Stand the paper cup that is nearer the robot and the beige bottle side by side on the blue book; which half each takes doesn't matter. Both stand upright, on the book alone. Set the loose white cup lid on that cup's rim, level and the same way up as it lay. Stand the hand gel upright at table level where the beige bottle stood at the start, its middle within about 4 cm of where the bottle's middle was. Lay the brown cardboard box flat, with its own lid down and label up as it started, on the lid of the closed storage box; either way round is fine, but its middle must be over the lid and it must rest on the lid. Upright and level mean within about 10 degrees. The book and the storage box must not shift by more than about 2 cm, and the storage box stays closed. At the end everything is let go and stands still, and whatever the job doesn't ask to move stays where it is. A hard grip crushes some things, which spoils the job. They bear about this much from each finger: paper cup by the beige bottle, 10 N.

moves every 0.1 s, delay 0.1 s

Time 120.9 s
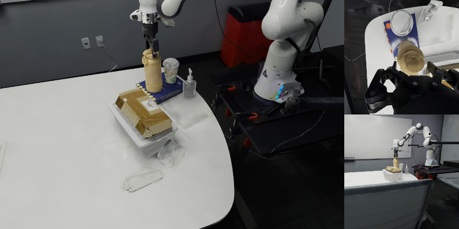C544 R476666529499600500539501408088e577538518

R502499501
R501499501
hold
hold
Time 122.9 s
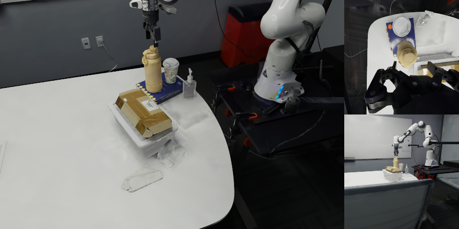C544 R477652529499600499545499411088e583532512

R564491497503471499493
R568503498504468500486
R568510499505466501492
R569519502506463502483
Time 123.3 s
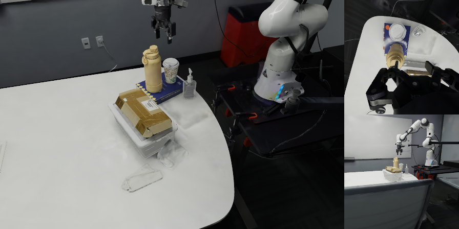C544 R494647525500600494571496430076e592523497

R569524503507460502491
R566533505508457503483
R563540505507456503491
R549544504506462503491
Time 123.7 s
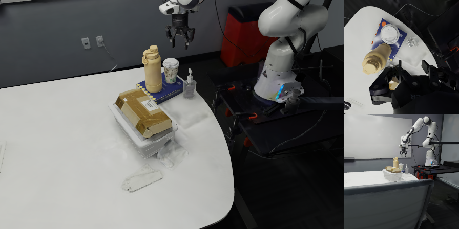C544 R513656523501600495593497465060e596520480

R536545502504468503500
R520542501502475503500
R509539500501479503500
R500536499499484503500
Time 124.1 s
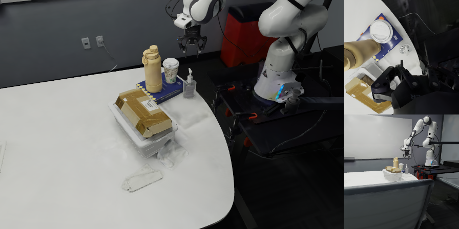C544 R526667523503600501600498496053e596520479

R494534498497488504500
R491531497496493504500
R489529495496495504500
R488524494496498504500
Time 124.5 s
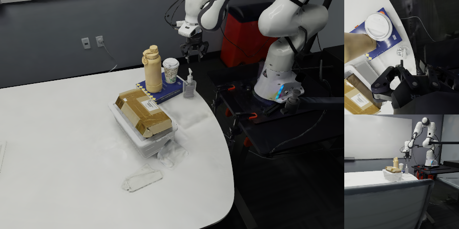C544 R529674524503600503599496510053e595521490

R485519493496499504500
R484512494497500504500
R484507495498501504500
R485505496498501504500
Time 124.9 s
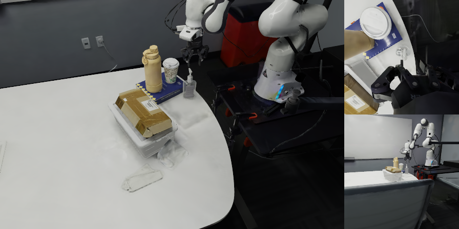C544 R530680524503600500599497512053e594523500

R485504496499501504500
R486503496499501504500
R486504496499501504500
R489504496499501503500
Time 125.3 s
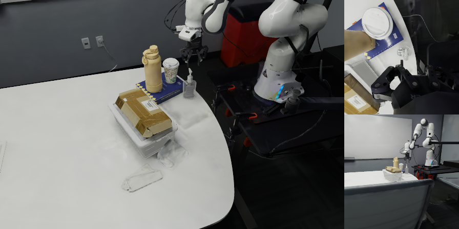C544 R528680524502600501599498512053e594524501

R493503498
R496502499
hold
hold
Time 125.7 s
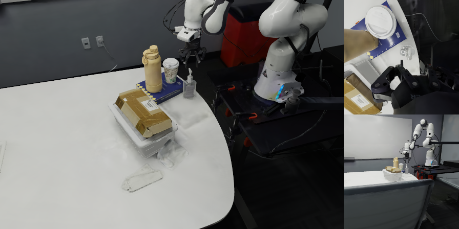C544 R526681523500600499599501511053e593525503

hold
hold
hold
hold
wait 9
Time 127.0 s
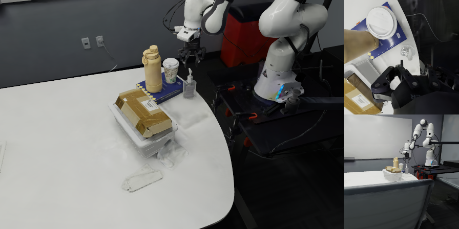C544 R525681523499600500599501511053e593525504

R502500499
R502501499
R502501498
R502505499
R501508500
R501517502
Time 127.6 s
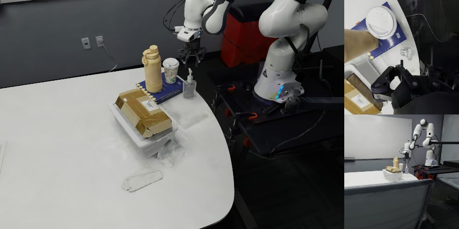C544 R526681523500600500599500512053e593525503

R500526502
R497535500497500501500
R495541498496501501500
R492543498495501501500
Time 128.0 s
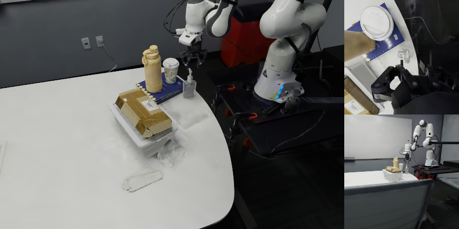C544 R528686524500600504599499513053e591527507

R491543499495501501500
R491540500496501501500
R491537500497501501500
R491530500
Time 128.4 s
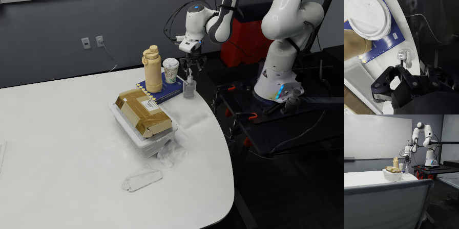C544 R528695524500600502599500512053e585533515

R492525501
R492518502
R493514502
R494511502
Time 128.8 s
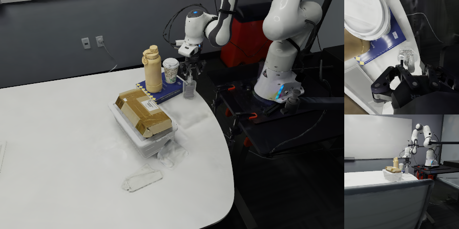C544 R527700523500600501599500512053e581536518

R495510502
R496509502
R496509502
R496509501498500500460
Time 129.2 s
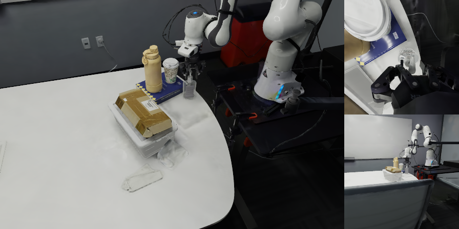C544 R527700524500600501599500512053e580537519

R497507500498500500460
R498504500499500500460
R499501500499500500460
R500499501500499500470
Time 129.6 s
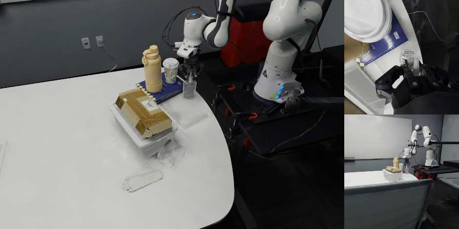C544 R526702524500600499599500511029e579539521

R501499501500499500473
R501499501500499500473
R501499501500499500473
hold
hold
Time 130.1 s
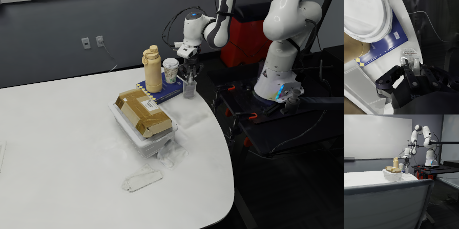C544 R526703524500600499599500512027e579539521

hold
hold
hold
hold
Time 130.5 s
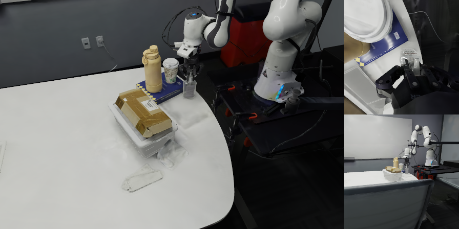C544 R526703524500600499599501512027e579539521

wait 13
R502494499
R502488498
R505478497
R508468497
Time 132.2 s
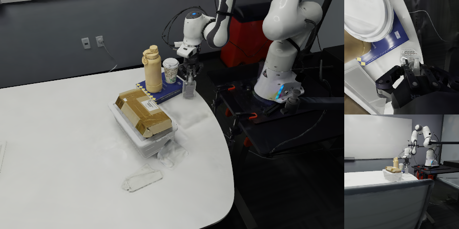C544 R525702523499600498599501511027e581538521

R511460495
R513454493503498499490
R514453488503497498490
R515454485504496498490
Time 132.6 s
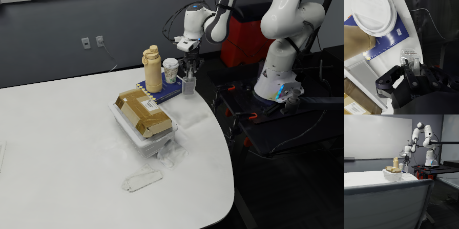C544 R525692520498600496599503511027e587532515

R514460481504496498490
R513466480505496498490
R510475479505496498490
R508480480506495498490
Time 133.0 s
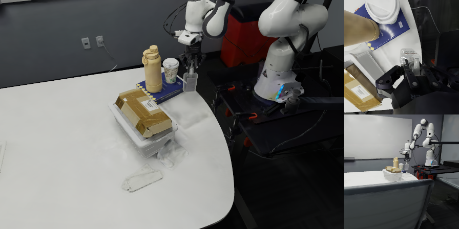C544 R525681512497600495599503514027e593524500

R503486476505495498490
R499490472505495498490
R494496458504494498490
R489500445503493499490
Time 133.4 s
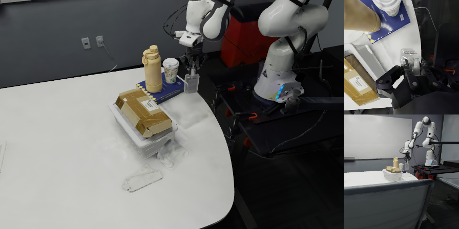C544 R526677503499600497598502519027e593521486

R492504432502494499490
R495507425501494500490
R503509421499494501490
R510509419497494501490
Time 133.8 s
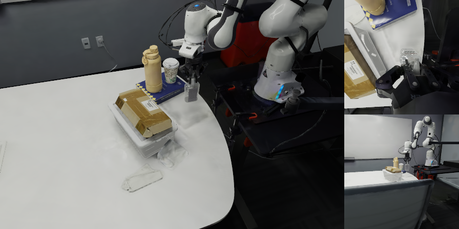C544 R525679484501600502596499527027e592521482

R516509427497495502490
R519508435497496502490
R518508447498497502490
R515508456498498502490
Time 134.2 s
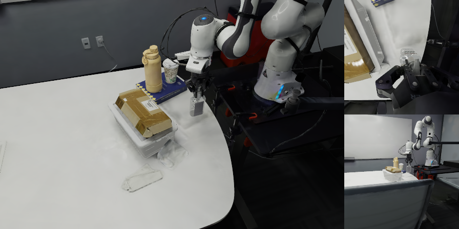C544 R531681463501600501594499534027e591521482

R512509463498499502490
R511510465497499501490
R509511469496500501490
R508512471496500501490
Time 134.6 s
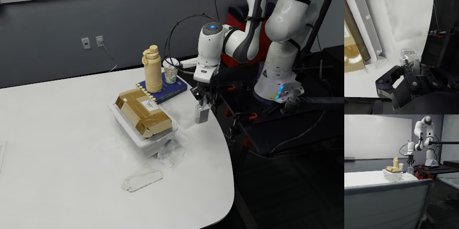C544 R536683455500600502593499537027e589522481

R506516474497500501490
R504520475497500500490
R500522479497501500490
R497522483497501500490
